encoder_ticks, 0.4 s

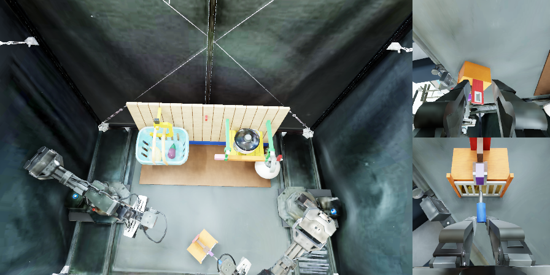R joints 51 24 3 137 -70 -70, -260 -89 84, 41 49 -77, 76 -65 0, 13. L joints -28 -34 40 8 55 -17, -103 215 203, -11 -48 -87, 97 -25 1, 27. Camera -216 12 1228, 44 -1 -90, 2 -100 2
2627,2321,2086,3607,1250,1257,13,1729,1658,2498,2144,2675,1854,27

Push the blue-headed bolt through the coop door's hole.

2619,2322,2080,3604,1251,1252,0,1729,1658,2498,2144,2675,1854,27
